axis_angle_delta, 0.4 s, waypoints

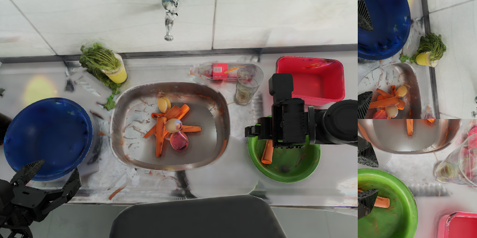R 342 -223 217, 21 1 -98, -8 -100 -2, 39. L 277 335 300, 80 -22 -56, -26 -97 1, 95. Camera 134 -6 958, 34 3 -94, -5 -100 -5

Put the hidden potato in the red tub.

right position: 2.1 4.8 0.9; rotation: 0.23 0.12 0.97 11.6; gripper: 5.2
